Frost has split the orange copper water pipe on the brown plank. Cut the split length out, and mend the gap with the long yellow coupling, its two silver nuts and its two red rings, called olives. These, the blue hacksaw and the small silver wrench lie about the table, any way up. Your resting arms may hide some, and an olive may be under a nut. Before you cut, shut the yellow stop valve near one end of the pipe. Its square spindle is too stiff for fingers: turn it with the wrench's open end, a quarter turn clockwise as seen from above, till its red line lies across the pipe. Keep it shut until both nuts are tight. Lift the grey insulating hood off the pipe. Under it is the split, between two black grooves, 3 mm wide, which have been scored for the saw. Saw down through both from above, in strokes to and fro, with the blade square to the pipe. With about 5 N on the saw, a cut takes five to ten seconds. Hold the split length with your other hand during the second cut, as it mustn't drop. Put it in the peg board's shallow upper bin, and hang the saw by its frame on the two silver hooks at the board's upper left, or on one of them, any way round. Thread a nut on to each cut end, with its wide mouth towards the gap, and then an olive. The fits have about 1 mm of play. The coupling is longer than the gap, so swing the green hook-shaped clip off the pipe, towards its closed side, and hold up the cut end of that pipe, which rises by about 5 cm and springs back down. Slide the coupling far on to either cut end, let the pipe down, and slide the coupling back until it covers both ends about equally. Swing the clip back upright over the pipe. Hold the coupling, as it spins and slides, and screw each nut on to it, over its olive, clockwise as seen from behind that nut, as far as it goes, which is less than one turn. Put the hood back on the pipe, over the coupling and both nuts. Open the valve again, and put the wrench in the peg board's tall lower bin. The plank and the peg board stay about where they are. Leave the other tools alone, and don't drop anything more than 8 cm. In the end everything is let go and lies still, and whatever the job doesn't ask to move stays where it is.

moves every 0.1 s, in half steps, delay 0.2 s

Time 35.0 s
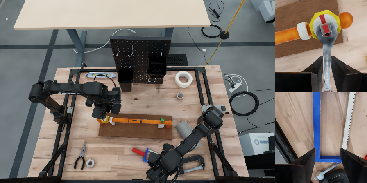C563 R530742261501600502537498593037 L451718332499600500405499531011

R494502492
R495500493
R497500495
R495500493
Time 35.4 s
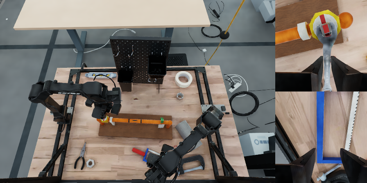C563 R529742260501600502537498593037 L451718332499600500405499531011

R494500492
R494500495
R494502495
R494500495
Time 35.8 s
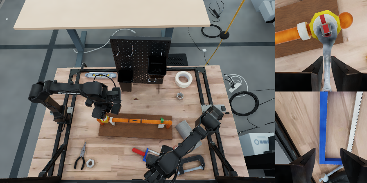C563 R528742259501600502537498593037 L451718332499600499405499531011

R497500497
hold
hold
hold
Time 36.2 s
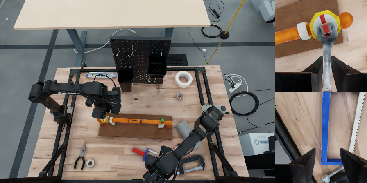C563 R527742258501600502537498593037 L451718332499600499405499531011

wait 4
R500512497 L501496511
R498524496498502499500 L504494524
R498526496 L504492529
R500522497 L502492525
R498516499 L502494517
R498512499 L501496514
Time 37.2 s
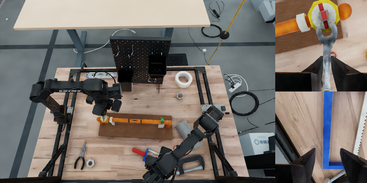C563 R527746257502600501538498593037 L451717336499600499405500531011

R500516500 L499488502
R500522500 L499480489
R497526500 L497476482
R498526499 L496476483
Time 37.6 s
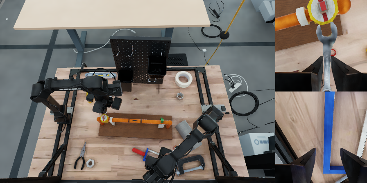C563 R527749257502600501538498593037 L452715338500600499405500531011

R500524500 L496476483
R500514500 L496478483
R498504499 L496478483
L497476482500502497490
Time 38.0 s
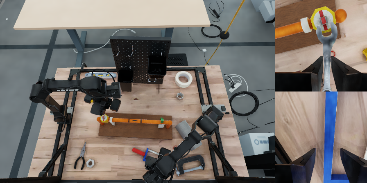C563 R527754257502600501538498593037 L451710334499600499405500532011

L498478480499504494490
R500500500502500501463 L499480479497510482490
R500500500502502501463 L499484476494514472490
R498498499499502502476 L499490473494516469490
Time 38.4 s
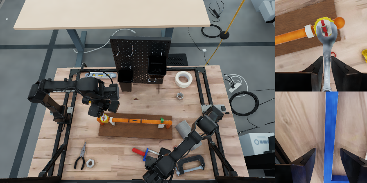C563 R527754257502600501538498593031 L450706330503600499406503533011

R500500500500500500488 L499492470497516469490
R499500502500500500488 L499500470497516469490
R499500502500500500488 L500502472497516469490
R499490502 L500506474497516472490
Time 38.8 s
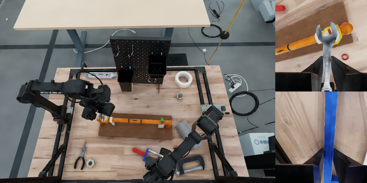C563 R527754257501600502538498592013 L450704325523597494413523542011

R500478500 L500510474499516473490
R500470500 L499512473500514474490
R498470499 L499514473502514476490
R498472499 L499514476503514477490
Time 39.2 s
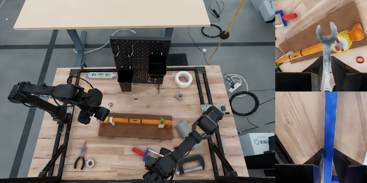C563 R527752257502600502539498592013 L450706319541591489424540551011

R499470502 L498514477505514478490
R499480502 L498514475505514481490
R498492499 L499514476506512484490
L499514476507514485490
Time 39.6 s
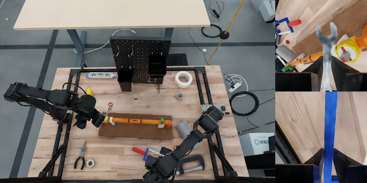C563 R527747257502600502539498592013 L450709314553584486437550559011

L499514476507512485490
L498516477508512491490
R498496499 L499514476508512494490
L498516477511512496490
